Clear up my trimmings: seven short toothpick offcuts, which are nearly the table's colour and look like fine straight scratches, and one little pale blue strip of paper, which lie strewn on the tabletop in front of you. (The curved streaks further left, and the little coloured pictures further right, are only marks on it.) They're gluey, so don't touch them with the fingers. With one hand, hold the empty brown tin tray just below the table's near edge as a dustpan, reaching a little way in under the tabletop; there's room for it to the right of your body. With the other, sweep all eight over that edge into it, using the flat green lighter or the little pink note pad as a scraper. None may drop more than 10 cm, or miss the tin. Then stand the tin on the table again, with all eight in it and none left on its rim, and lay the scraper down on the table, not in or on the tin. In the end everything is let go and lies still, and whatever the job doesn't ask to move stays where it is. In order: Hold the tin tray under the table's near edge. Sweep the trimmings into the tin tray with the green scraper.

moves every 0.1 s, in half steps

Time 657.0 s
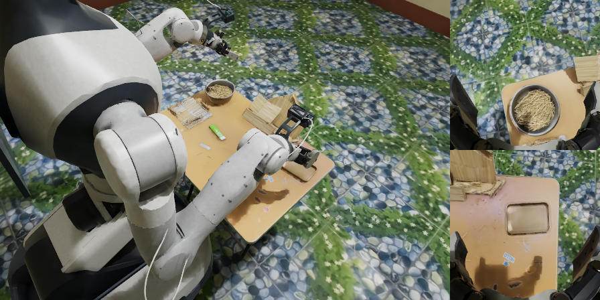C551 R556674395554561558573500432126e466666312 L505661503571559539547501412126e394652448

R504508499496500504460 L493516479497508514460
R509516497494500508460 L486534459492518527460
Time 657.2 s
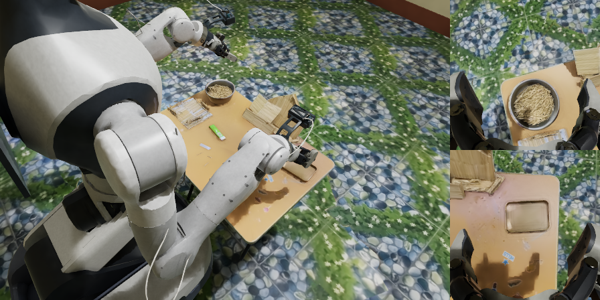C551 R556676395553563556573500432104e467666312 L504664500568565534543503410104e394652449

R513518499494500508460 L486534450492522530460
R514518495491500508460 L484536451495522532460
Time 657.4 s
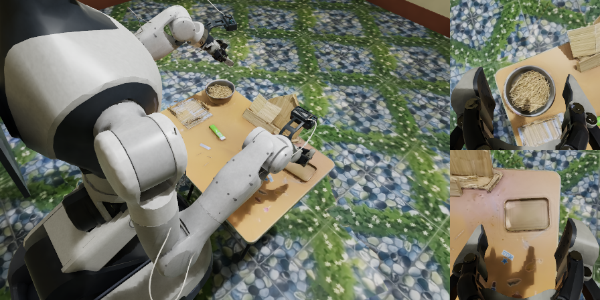C551 R557677395551566555573501432083e469666313 L503666497564571529537504407083e395651451

R514518495491500508460 L486538450496522534460
R514516498494500508464 L484538451498520532475
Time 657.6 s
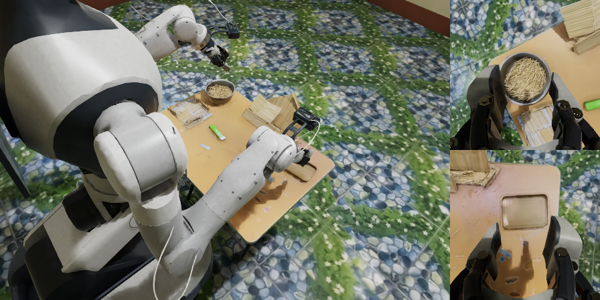C551 R558680394548570553573501432046e472666314 L500671490555581522527507404048e397650454

R514518498493500510480 L484538451498520532491e507478540
R516520496493500510492e538494497 L484540449498522532500e509472547
